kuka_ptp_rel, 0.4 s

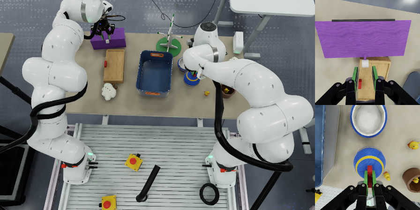R joints 8 -7 13 -131 4 122 7, 450 -228 135, 0 0 -100, 23 -97 0, 11. L joints -19 27 13 -85 -8 110 -10, 679 298 132, 0 0 -100, 13 -99 0, 36. Camera -184 -23 1149, 39 0 -92, 3 -100 2

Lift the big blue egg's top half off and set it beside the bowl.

R: PTP_REL {A1 0.06, A2 1.24, A3 0.19, A4 -2.02, A5 -0.35, A6 2.98, A7 0.82}
R: GRIP(0.0)
L: GRIP(35.2)
